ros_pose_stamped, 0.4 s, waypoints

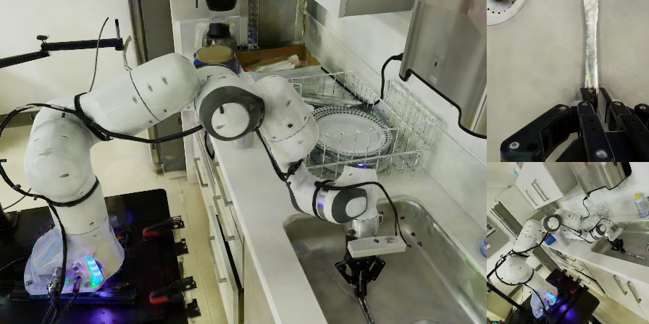R 651 -148 -124, -5 -41 -91, -99 12 0, 15. Camera 157 -775 848, 21 77 -60, 96 -26 0
pose: {position: {x: 0.6511, y: -0.1480, z: -0.1242}, orientation: {x: 0.649, y: -0.731, z: 0.141, w: 0.157}}
gripper: {position: 0.0151}

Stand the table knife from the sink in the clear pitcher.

pose: {position: {x: 0.6489, y: -0.1438, z: -0.1061}, orientation: {x: 0.650, y: -0.731, z: 0.137, w: 0.157}}
gripper: {position: 0.0005}
